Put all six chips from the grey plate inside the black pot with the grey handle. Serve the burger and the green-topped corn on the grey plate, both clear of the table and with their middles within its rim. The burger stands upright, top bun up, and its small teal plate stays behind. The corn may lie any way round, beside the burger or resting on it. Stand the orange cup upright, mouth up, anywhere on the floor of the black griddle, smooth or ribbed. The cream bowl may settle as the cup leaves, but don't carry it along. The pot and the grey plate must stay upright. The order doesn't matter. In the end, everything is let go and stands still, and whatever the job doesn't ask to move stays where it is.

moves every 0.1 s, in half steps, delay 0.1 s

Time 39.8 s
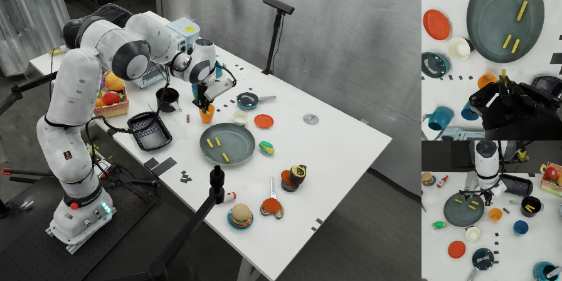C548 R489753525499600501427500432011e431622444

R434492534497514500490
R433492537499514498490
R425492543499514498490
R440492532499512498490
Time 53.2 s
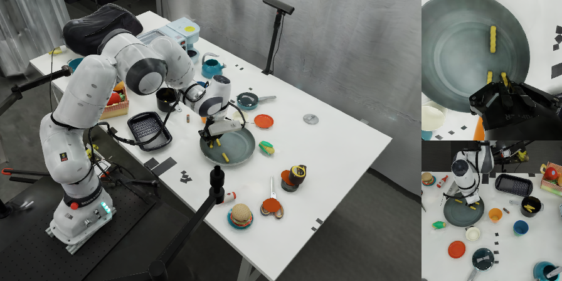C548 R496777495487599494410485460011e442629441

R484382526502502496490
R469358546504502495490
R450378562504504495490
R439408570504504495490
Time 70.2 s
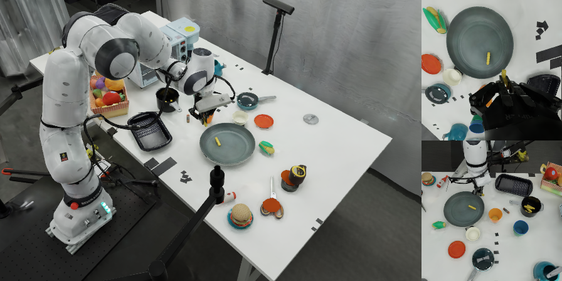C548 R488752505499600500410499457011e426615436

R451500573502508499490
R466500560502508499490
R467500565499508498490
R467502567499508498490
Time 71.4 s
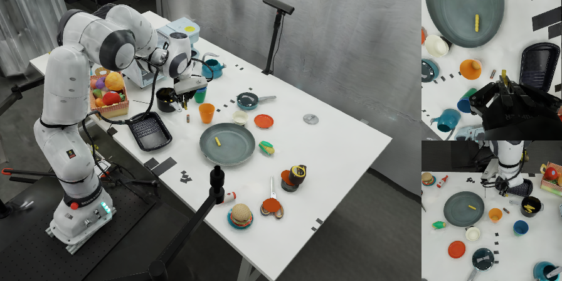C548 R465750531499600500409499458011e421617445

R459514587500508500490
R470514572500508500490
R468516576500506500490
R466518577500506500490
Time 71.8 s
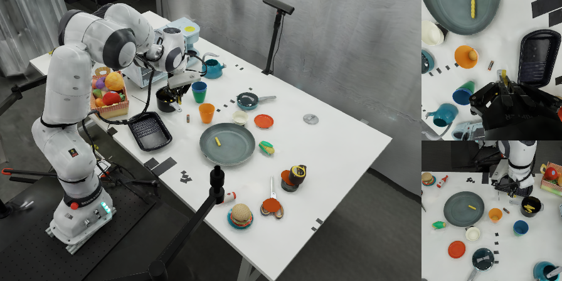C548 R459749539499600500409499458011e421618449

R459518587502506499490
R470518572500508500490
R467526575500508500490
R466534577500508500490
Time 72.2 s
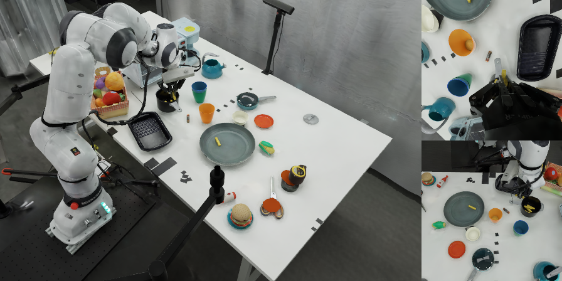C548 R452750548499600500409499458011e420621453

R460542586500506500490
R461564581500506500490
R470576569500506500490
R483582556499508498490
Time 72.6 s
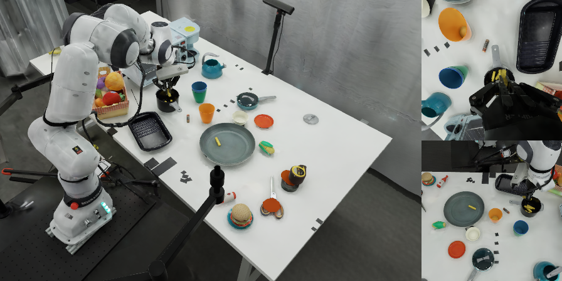C548 R444754557499600500410499457011e420626459

R494578548500508497490
R504564541500508497490
R509556538503508498490
R511550534505508497490
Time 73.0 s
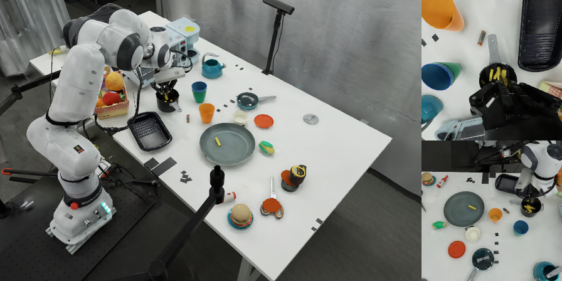C548 R441761560498600498409497458011e421631464

R512546528505508497490
R511544526505506497490
R510544525505506497490
R510542525505506497490
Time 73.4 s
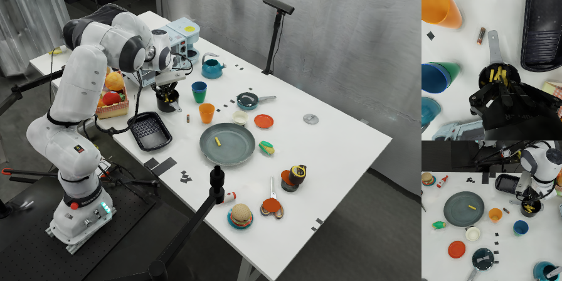C548 R441765561498600498409497458011e422634465

R510542525505506497490
R510538525505506497490
R510532525504506495490
R512528524504506495490
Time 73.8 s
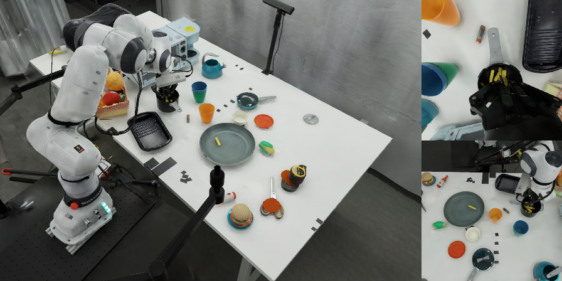C548 R441767561498600498409497458011e422635466

R512524524504508495490
R510524522505508497490
R510522522505508497490
R508522519503506498490
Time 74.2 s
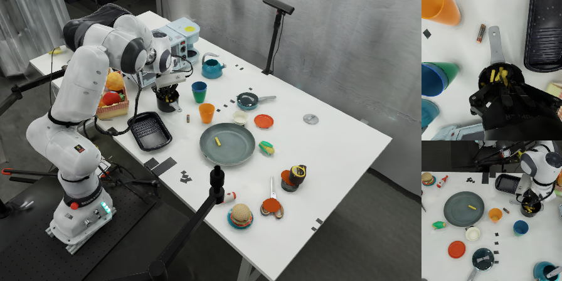C548 R442768562499600498409498459011e422636467

R506516513
R503510508
R502502503
hold
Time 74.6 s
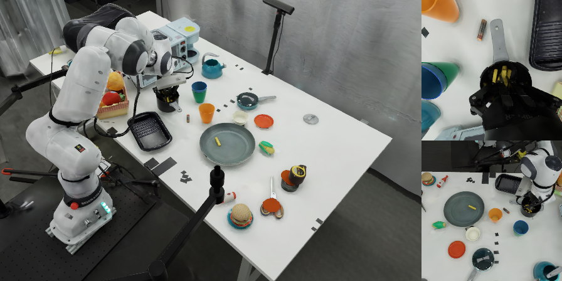C548 R442772564499600500408499461011e422639469

R500494497
R499494496
R498496494
R498496494
R498496494
R498496494
R498496494
R498496494
R498496494500498500514
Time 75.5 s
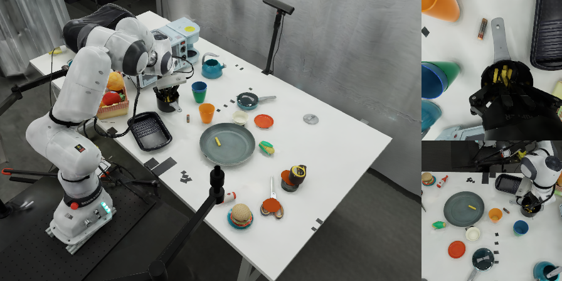C548 R443771565499600500408499461011e422639469

R498496494500498500511
R498496494500498500511
R499496496
hold
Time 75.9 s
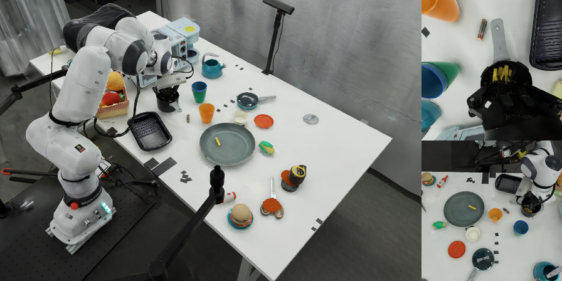C548 R443771564500600500408500461022e422638469

hold
hold
hold
hold
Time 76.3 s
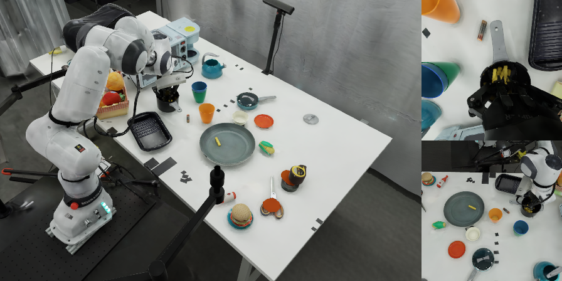C548 R443771564500600500408500461022e422637468

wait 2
R503468498
R507432495
R528408471500502500512
R549396441498502501512
R559422420497504502510
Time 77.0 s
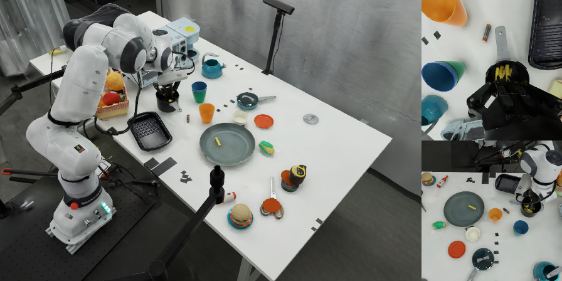C548 R447761563502600502408502461034e422633464

R561450409496504505500
R553476409496504505500
R546492416497502507500
R545496425499502506500
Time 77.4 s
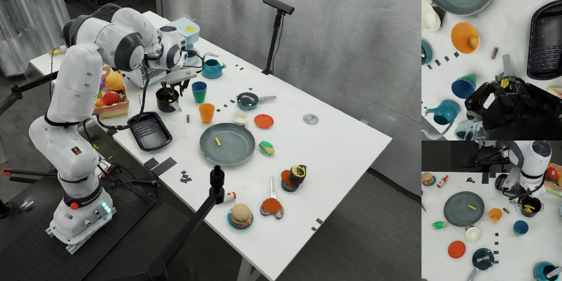C548 R459755550502600500407502462034e424626456

R547496431502502506500
R551494433502502506500
R553494433502502506500
R555494435502504503500
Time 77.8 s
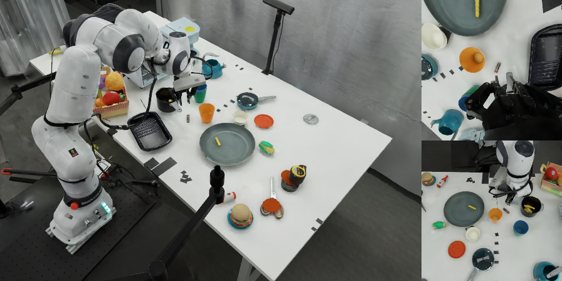C548 R467756540501600499407501463034e426623452

R556494437
R557494438
R559494437
R559494437504504502500
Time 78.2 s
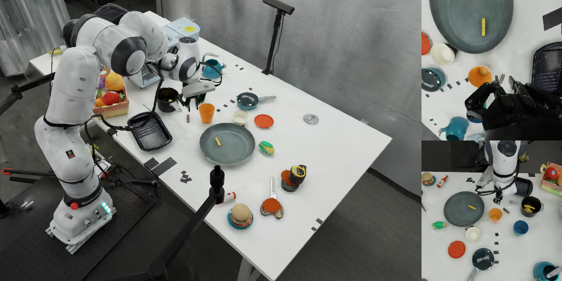C548 R479756528501600498407500464034e428621446

R561494438504504502500
R561496438
R561500438
R561504440502504503500
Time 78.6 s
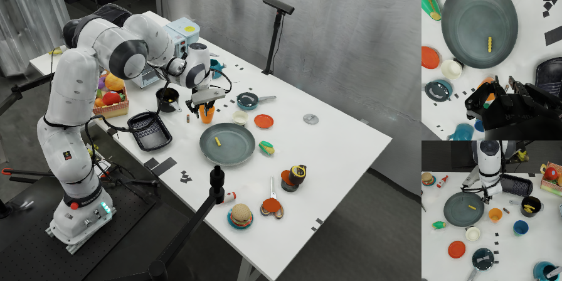C548 R489756517501600499406500465034e431620442

R561506440
R560518446
R559530449
R557542453505502504500
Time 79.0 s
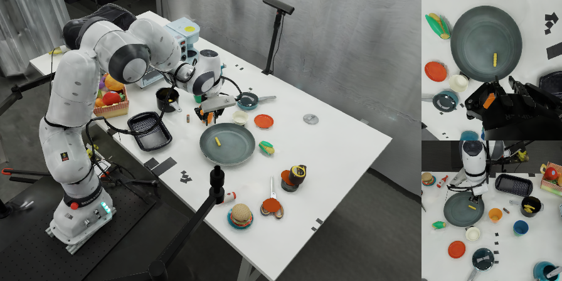C548 R497757507501600498406500467034e433621439

R544564469505504504500
R531578485505504504500
R522580500504502502500
R516570509
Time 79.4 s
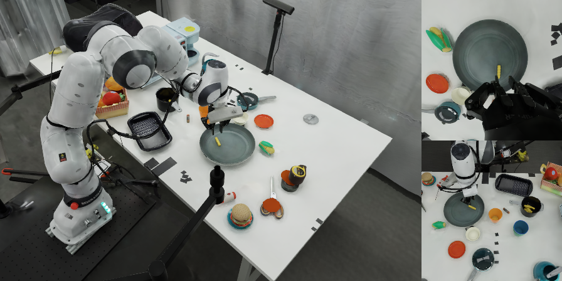C548 R503765499500600499405500468034e438624437

R515558514
R517548517
R518542519
R518538519
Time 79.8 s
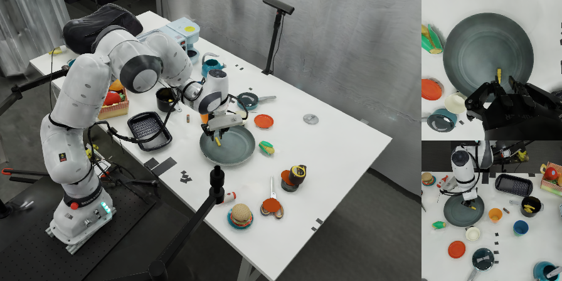C548 R503772498499600499405499468034e441627439

R518536519
R517534517
R517530517
R513526515
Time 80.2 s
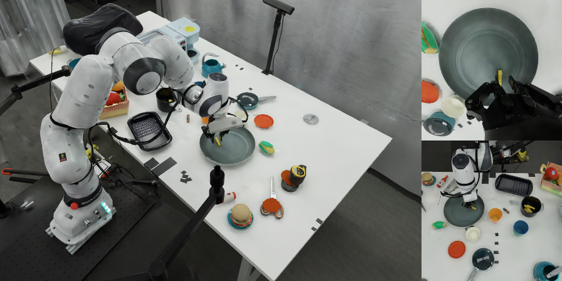C548 R503774498499600500405499468034e442629439

R509524513
R509520513
R509516513
R510514515
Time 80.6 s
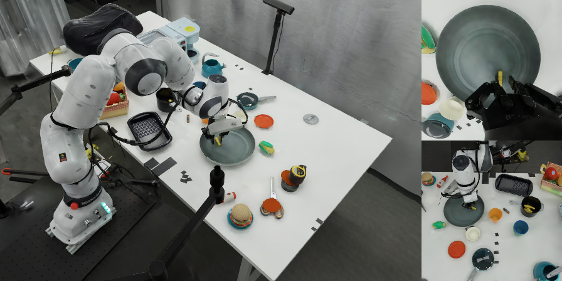C548 R503776498499600500405499468034e443630440

R512512514
R512512514
R512512514
R509512513
R508510511
R506508508
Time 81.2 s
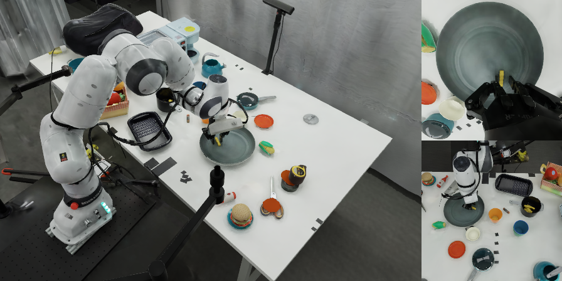C548 R504777499500600500406500467034e443631441

R504504502
hold
hold
R499496498
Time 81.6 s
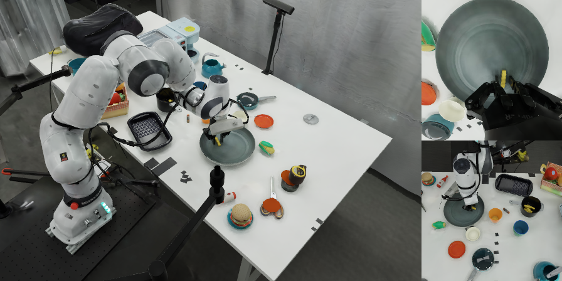C548 R505778500500600500406500467034e444632442

R497496500
R497496500
R497496500
R497496500
R497496500
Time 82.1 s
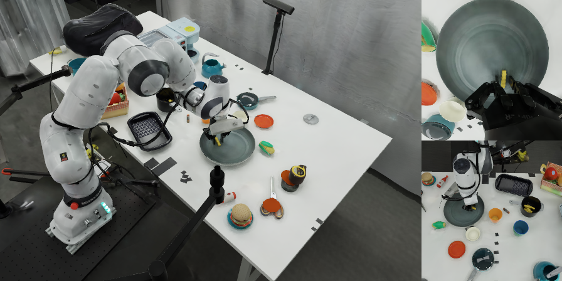C548 R505778500500600500405500468034e444632442

R497496500
R497496500501502502466
R497496500501500502466
R497496500501500502469
R496496498501500502479
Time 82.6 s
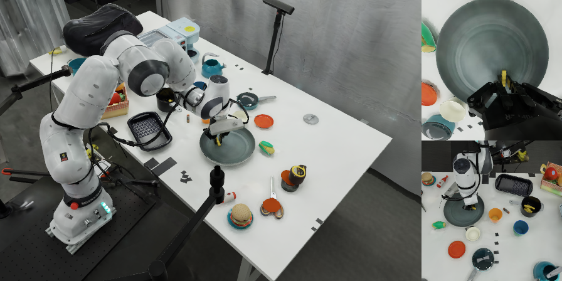C548 R505778500500600500405500468012e444632442

R496496498501500502488
R496496498501500502489
R496498498501500502489
R496498498
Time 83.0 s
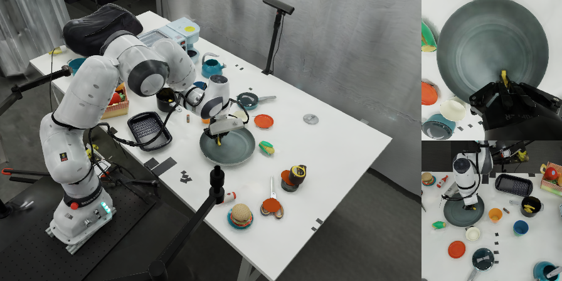C548 R505778500500600500405500468011e444632441

R495500496
R495500496
R496500498
R496464501
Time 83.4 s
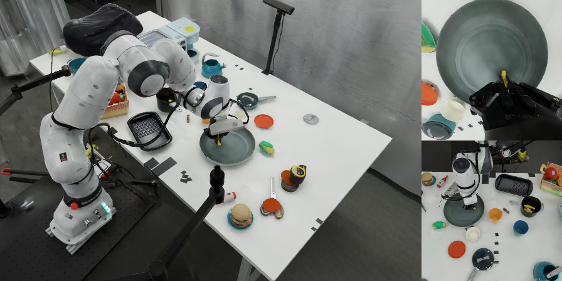C548 R505778500500600500405500469011e444631441

R495428503
R481392515
R467368526
R448382537
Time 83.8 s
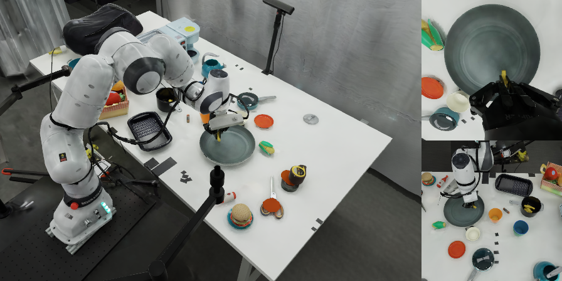C548 R504767503500600501405500469011e440626439

R436408545
R431434548
R427462553
R426476559
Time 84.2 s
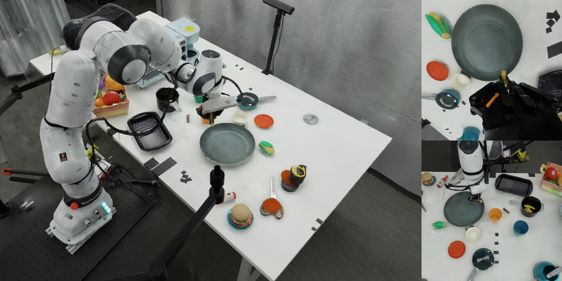C548 R494754510500600501406500467011e432619438

R429484562
R450490544
R452494546
R451496549497506500490
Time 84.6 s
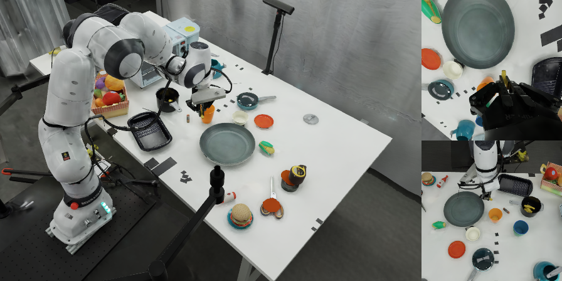C548 R485752518499600501406500466011e428618440

R441498558497504500490
R454498547
R453498552
R453498555
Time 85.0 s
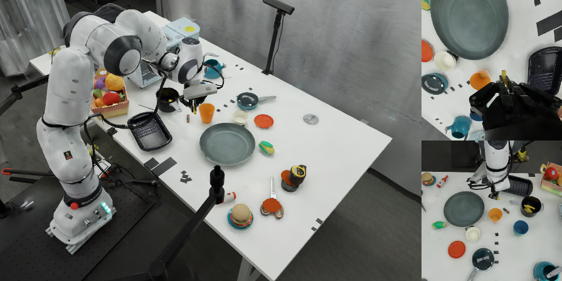C548 R475752526498600501406499467011e426618443

R447500564496504498490
R462500554496504498490
R462502558498504497490
R461504564
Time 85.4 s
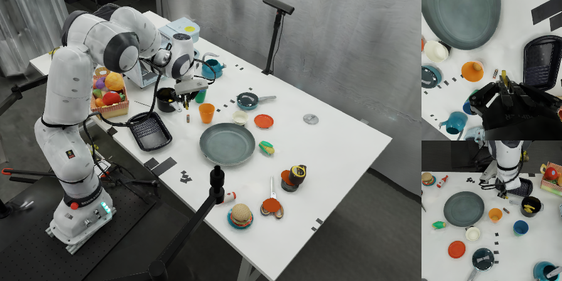C548 R466751533498600501406499467011e423618445

R454506571
R466508560
R464510564
R462512568
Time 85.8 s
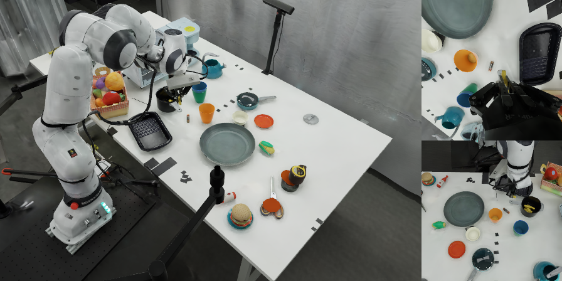C548 R458750540498600502405499468011e421618448

R453514576
R466514563
R464520567
R462524571
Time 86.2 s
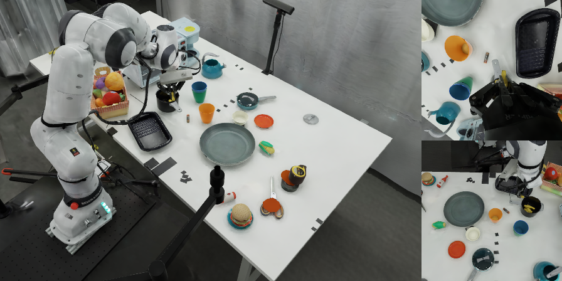C548 R451750547498600502405499468011e420620452

R455528578
R453546576
R462560568
R476568556495502496490
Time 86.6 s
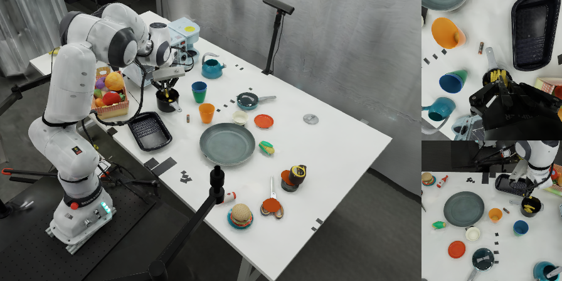C548 R441753555498600502405499467011e419624457

R488566550495502496490
R500556542
R510550535498504494490
R514544527498504494490
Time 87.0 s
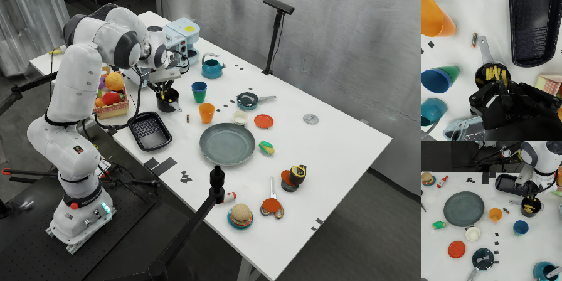C548 R437759559497600500406497467011e420628461

R516542523498504494490
R516540523501502494490
R516538523501502494490
R514538524501502494490
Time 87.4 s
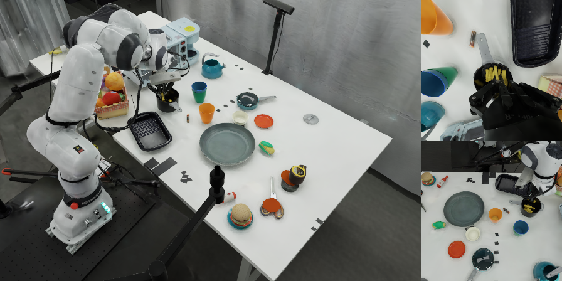C548 R437763559497600499405496468011e420631463

R514540524501502492490
R514536524501502492490
R514530524503502493490
R514524524503502493490
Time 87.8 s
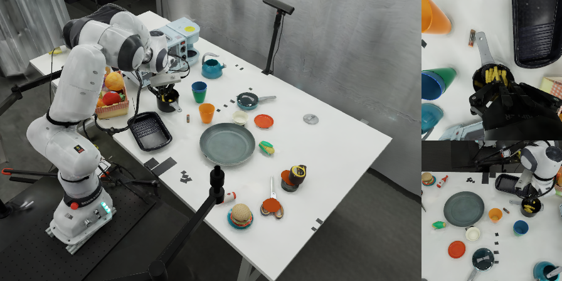C548 R437765559497600499405497468011e421632464

R516520523503502493490
R515520521503502493490
R515520521503502493490
R513520518
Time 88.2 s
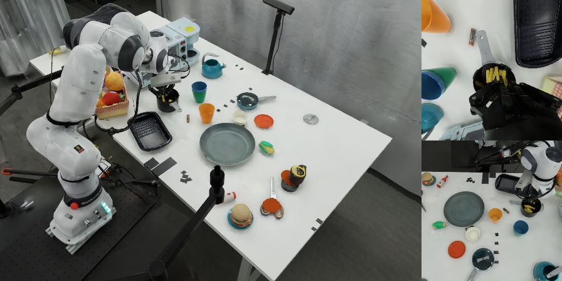C548 R438766561498600500405498468011e421633465

R508516514
R503508508
R502502503
R502496499
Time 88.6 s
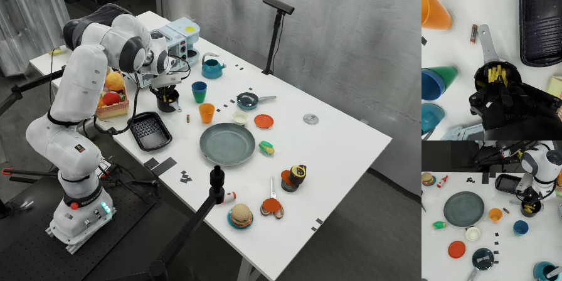C548 R439769563500600500405500468011e421635467

R500494497
R499494496
R499496496
R498496494
R498496494
R498496494
R498496494
R498496494
R498496494498500501514
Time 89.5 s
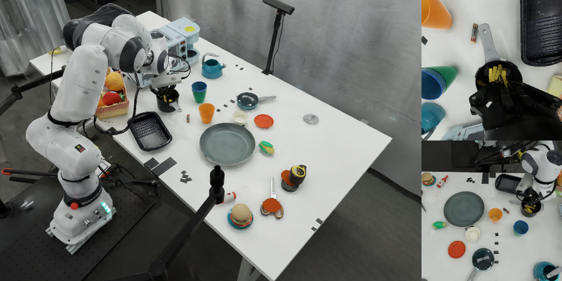C548 R439768563500600501405500469011e421635467

R498496494498500501511
R498496494498500501511
R498498494
R498498494
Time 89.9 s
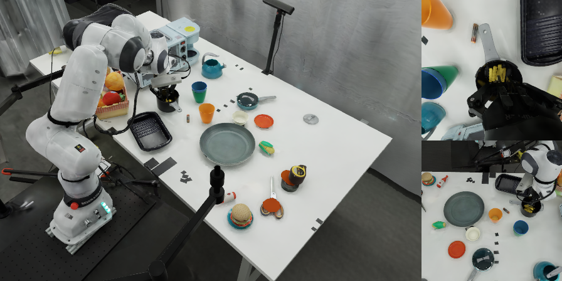C548 R439768563500600501405500469022e421635467

R499500496
R499500496
hold
hold
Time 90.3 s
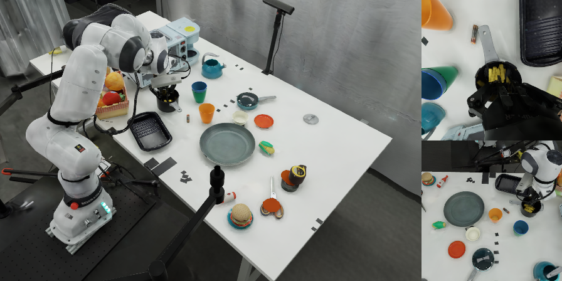C548 R439768562500600500405500469022e421635467

hold
hold
R500462500500502500500
R506424498500504500500
R535396480502512496516
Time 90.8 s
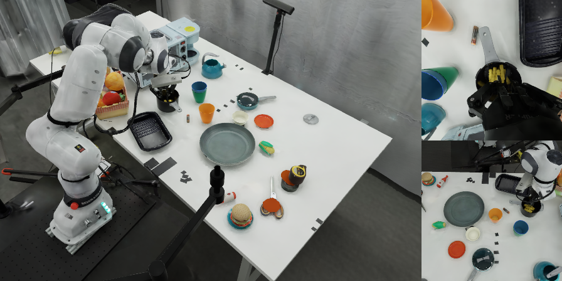C548 R440765562500600500405500469022e420633465

R562384464503520493516
R581414448501522492513
R585448440500522493500
R585480440500520493500
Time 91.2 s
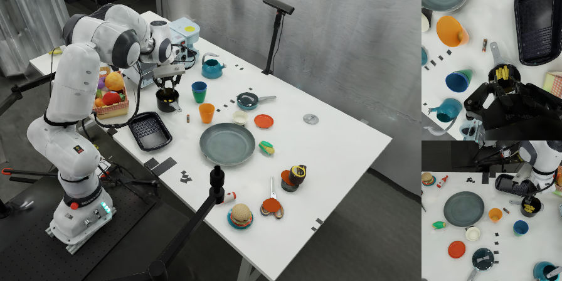C548 R450750557504600500403504478038e420626459

R558498457499516496500
R560506463502516496500
R562506466504516495500
R575504464505518494500
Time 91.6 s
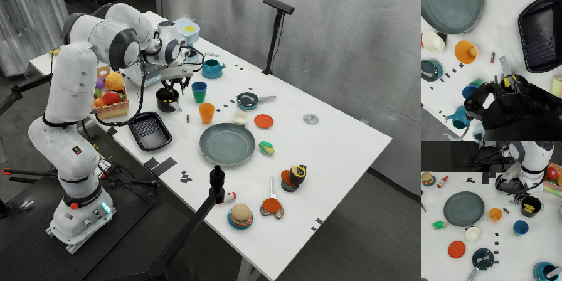C548 R460750549505600498401505485038e421623455

R563502475505514494500
R565504474505514494500
R562506476505514494500
R561508479507514493500
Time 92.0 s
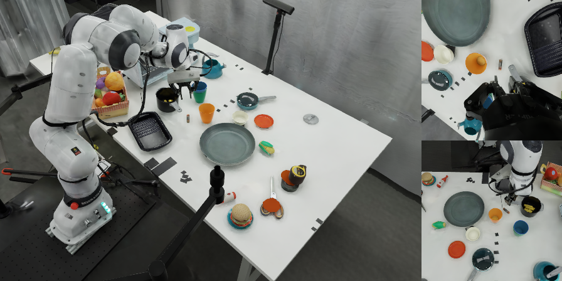C548 R469750544507600498401507491038e422623453

R558510482507512493500
R547508487505510494500
R536514492505508494500
R527518501505508494500
